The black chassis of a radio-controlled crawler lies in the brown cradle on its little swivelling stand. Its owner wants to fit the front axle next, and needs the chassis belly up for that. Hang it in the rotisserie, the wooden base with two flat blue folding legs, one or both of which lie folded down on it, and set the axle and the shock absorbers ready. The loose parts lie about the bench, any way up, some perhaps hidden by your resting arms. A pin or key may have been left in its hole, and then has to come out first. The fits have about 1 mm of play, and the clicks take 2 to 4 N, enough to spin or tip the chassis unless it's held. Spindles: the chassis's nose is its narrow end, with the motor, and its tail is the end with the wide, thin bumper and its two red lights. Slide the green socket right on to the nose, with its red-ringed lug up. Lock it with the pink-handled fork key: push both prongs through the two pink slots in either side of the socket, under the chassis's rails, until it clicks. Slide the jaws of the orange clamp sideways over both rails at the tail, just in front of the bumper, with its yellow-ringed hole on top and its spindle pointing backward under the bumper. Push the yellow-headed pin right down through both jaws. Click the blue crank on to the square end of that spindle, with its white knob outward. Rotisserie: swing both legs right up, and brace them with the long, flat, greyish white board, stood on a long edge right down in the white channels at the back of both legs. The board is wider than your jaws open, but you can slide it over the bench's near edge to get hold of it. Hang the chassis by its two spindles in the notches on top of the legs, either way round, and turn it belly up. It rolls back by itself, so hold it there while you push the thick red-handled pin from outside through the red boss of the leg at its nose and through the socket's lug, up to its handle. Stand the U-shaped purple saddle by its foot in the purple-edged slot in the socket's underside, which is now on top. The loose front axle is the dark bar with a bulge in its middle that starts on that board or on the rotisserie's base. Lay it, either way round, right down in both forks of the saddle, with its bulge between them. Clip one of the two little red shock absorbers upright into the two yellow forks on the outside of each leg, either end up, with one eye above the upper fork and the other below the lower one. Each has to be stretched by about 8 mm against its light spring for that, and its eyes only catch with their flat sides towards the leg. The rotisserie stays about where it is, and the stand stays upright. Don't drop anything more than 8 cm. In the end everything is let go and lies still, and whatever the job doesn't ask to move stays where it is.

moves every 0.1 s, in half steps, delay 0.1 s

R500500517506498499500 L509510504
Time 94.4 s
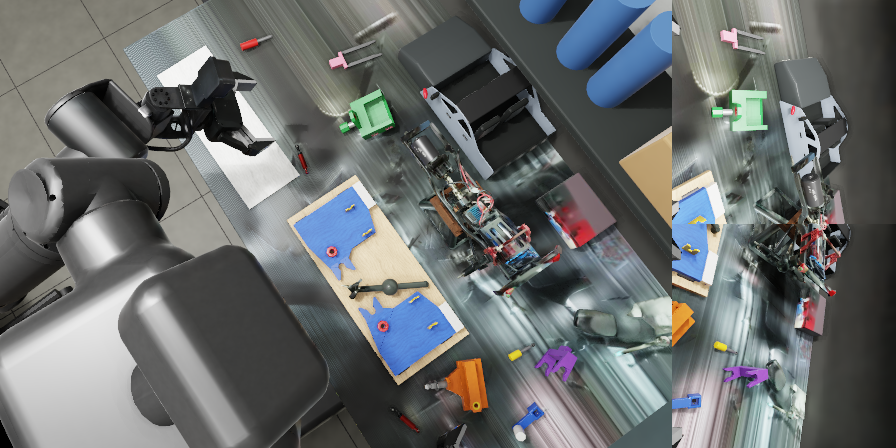C579 R567701203554559561575500433107e460668141 L476703341576559526532502405107e379671265

R500498532511496498500 L519522508498500503500
R502498557518492498500e523502484 L536538515497500508500e499518569
R503498577526490498500e535504478 L549548521497500508500e506524587
R500500597528484497500 L558562522496504507500
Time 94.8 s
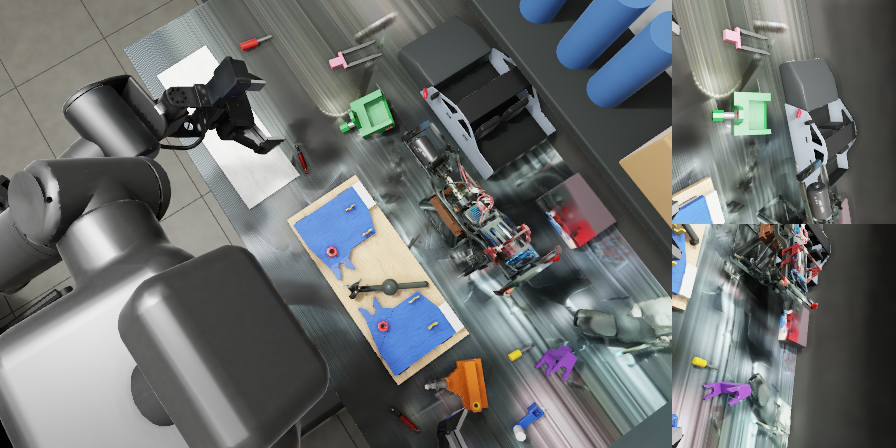C579 R568700212553551568577506437107e462670140 L480709344573563527533502406107e380674273

R500498611531482497500 L565568525494502508500
R500494618527480496500e569542501 L569570527495500511500
R498492620519478496500e585542500 L572568529496502509500
R494492619509474497500 L570568528496502509500
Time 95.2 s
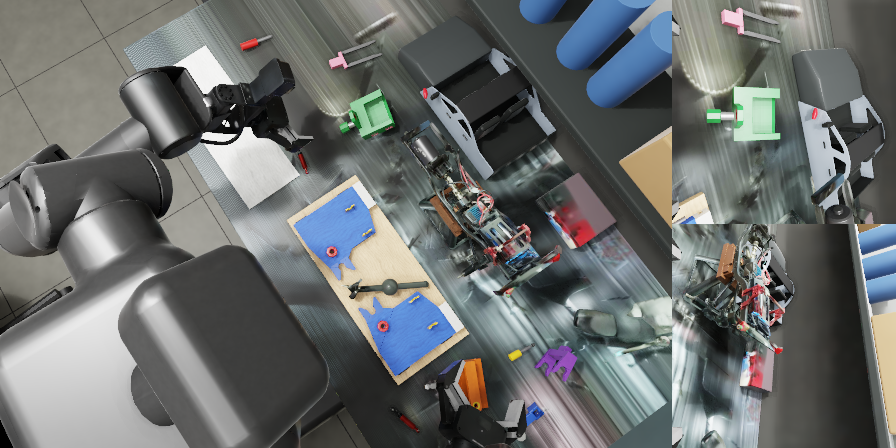C579 R568699234544535583585515449107e474677141 L493723349569569524532501405107e388683289

R496488620504472498500 L567570529496502509500
R497486619495470497500 L562562525497502508500
R497484619491470496500 L555556525497500508500
R497482619485468494500 L544540518498500506500
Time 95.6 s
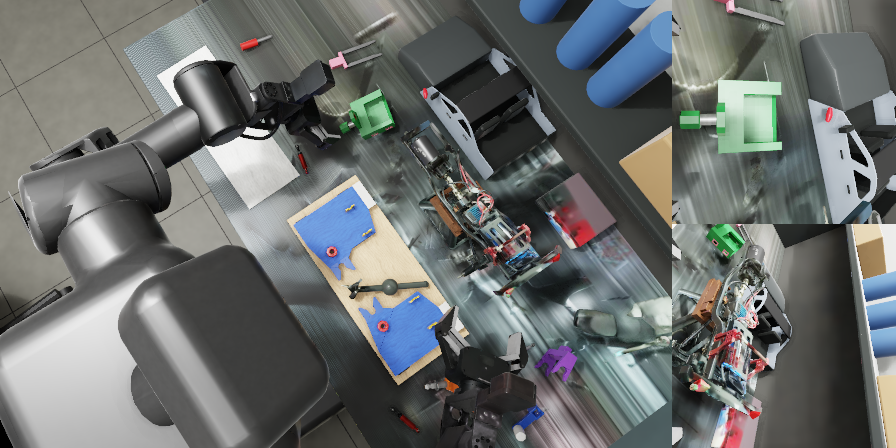C579 R567699255529535589592515464107e492685145 L504736354565573522532500405107e400689300

R498486617481464492500 L531528514499500504500
R502486603478462490500 L514514507
R505494588473464489500 L505504503
R510498567472466488500
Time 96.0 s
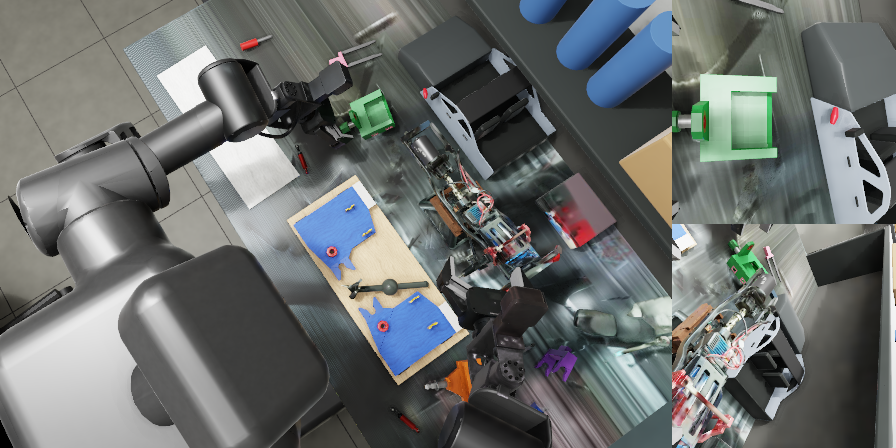C579 R565698279505549587599508489107e526688161 L510742357562575521532500405107e407691304

R510504550470466487500
R513510538469468486500
R514512533469468486500
R513512531467468485500
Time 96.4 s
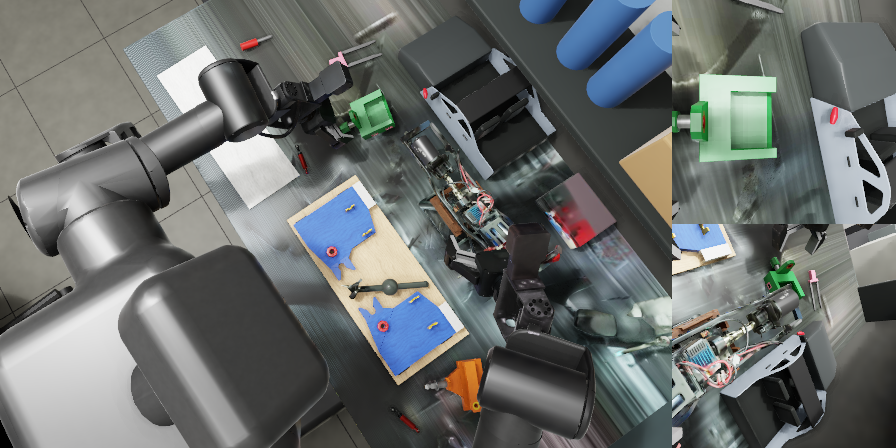C579 R566700289489567573599501514107e549678175 L510742357562575521532500405107e407691304

R513514531467468485500
R513514531467468485500
R514514533469468486500
R512512532469470486500
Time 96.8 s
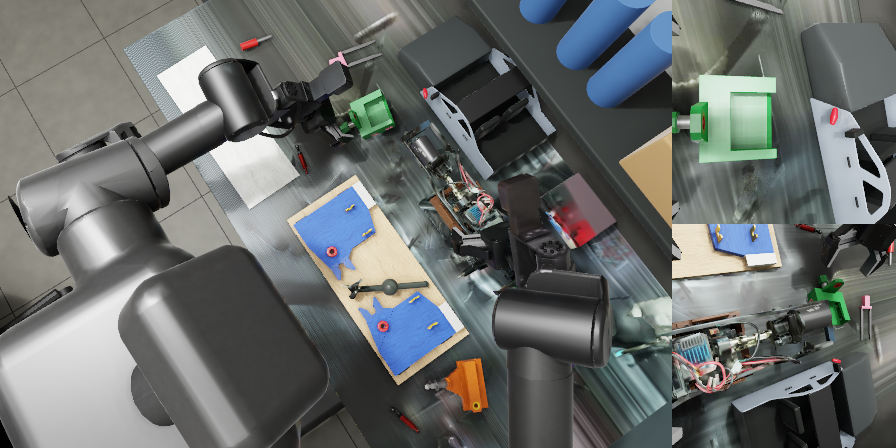C579 R567704295481584551593499537107e563662189 L510742357562575521532500405107e407691304

R513512531469472486500
R510508524476476489500
R510506517482484490500
R507504507491492496500
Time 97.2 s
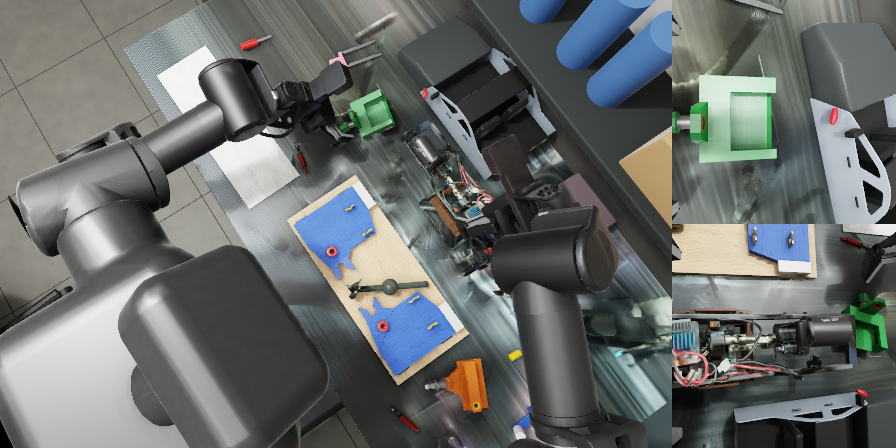C579 R569707300480593530584501554107e567650204 L510742357562575521532500405107e407691304

R502500504
R504500501
hold
hold
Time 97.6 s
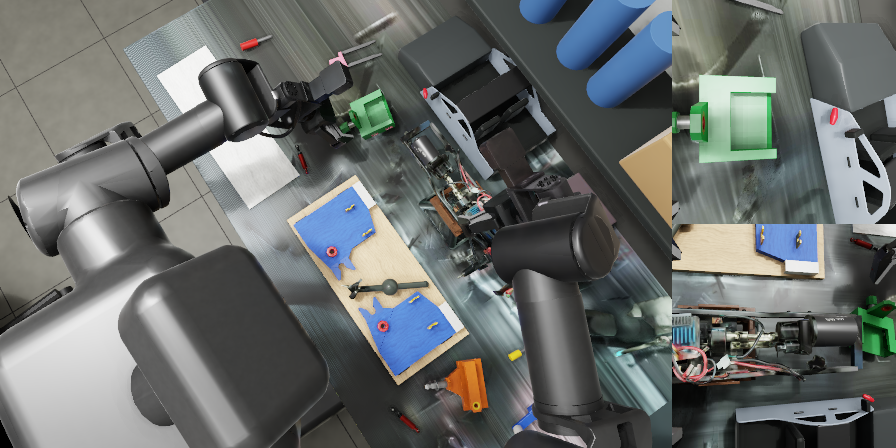C579 R569707301480594527583501556107e568648207 L510742357562575521532500405107e407691304

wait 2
Re510472500
Re516444501
R512496496e519428501
R513496495e514426505
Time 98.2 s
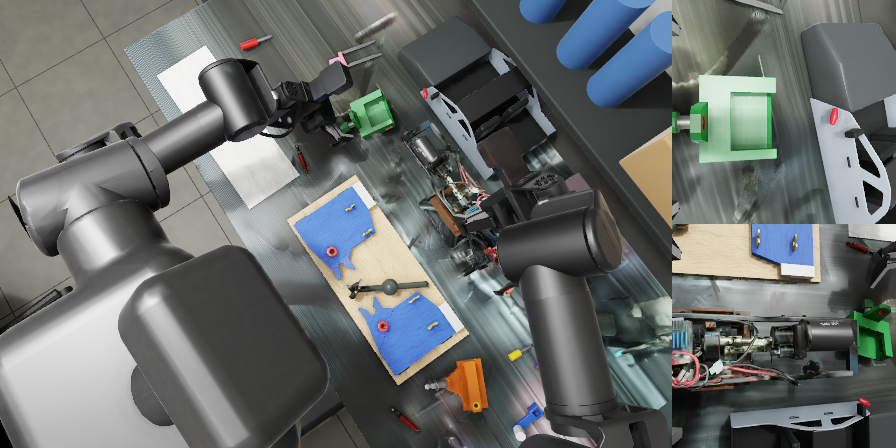C579 R568707301478594528582502556107e569641207 L510742357562575521532500405107e407691304

R513496495e510426507
R513498495e505426511
R512498496e499426516
R511498498e494428520
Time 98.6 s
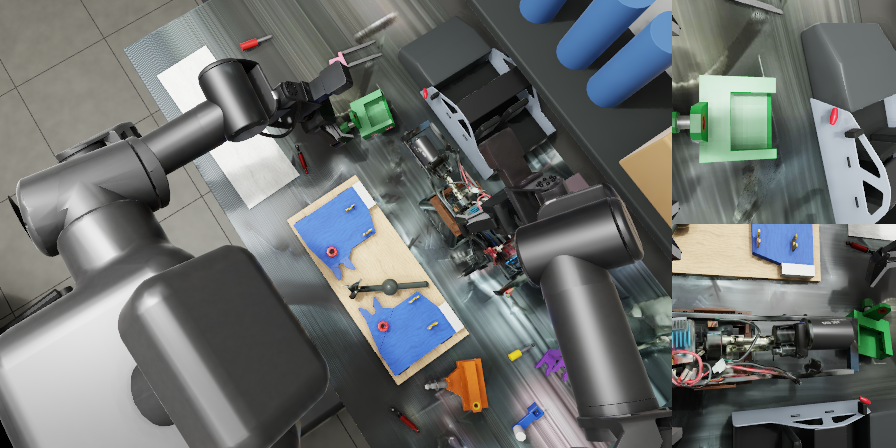C579 R568707301478594528583502556107e571626209 L510742357562575521532500405107e407691304

R511498498e490430522
R511498498e485432526
R512498496e481434528
R512500496e476438532
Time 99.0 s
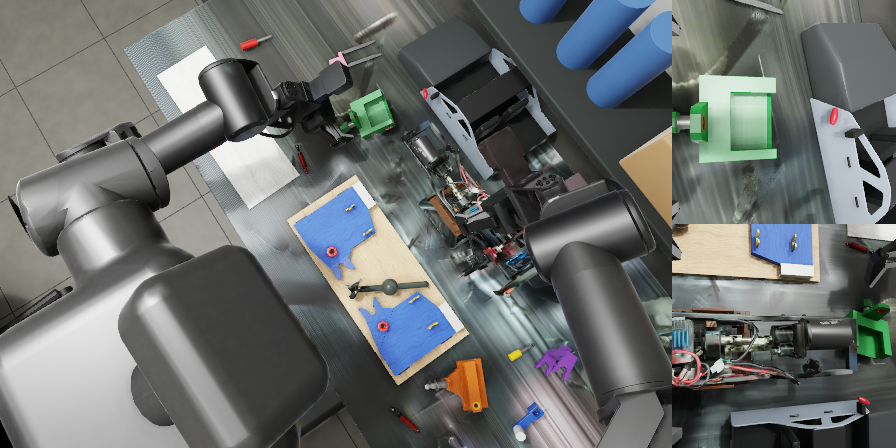C579 R568707301478594528583502556107e568613214 L510742357562575521532500405107e407691304

R511500495e472442534
R511500495e468446536
R511500495
R512500493
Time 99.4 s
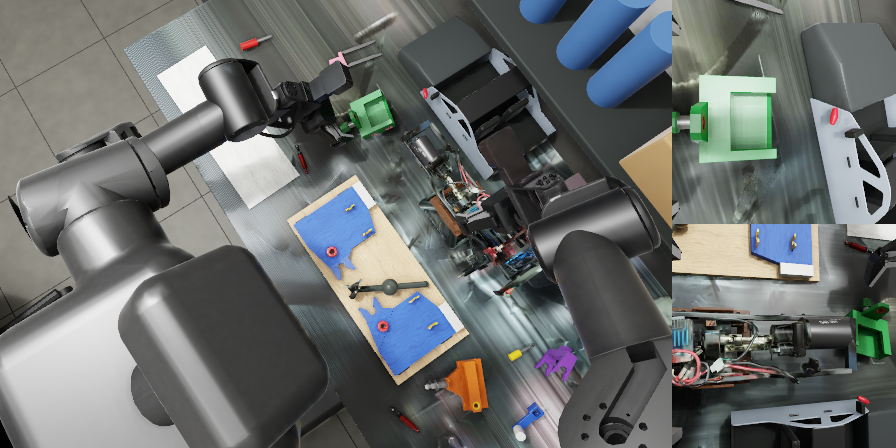C579 R568707301479594528583502556107e563603221 L510742357562575521532500405107e407691304

R504500498
hold
hold
L509512504
L518522505
